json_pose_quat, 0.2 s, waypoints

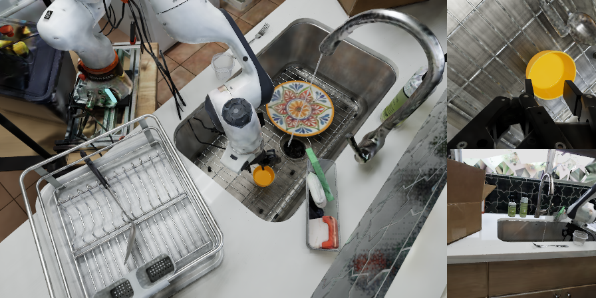R 500 -392 115, 22 1 -97, 97 3 22, 40. Camera 367 -756 976, 3 46 -89, 100 -8 0
{"arm": {"position": [0.500, -0.392, 0.115], "rotation": [0.076, 0.692, 0.714, 0.083], "gripper": 0.040}}

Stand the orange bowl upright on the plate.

{"arm": {"position": [0.488, -0.393, 0.111], "rotation": [0.064, 0.703, 0.705, 0.069]}}
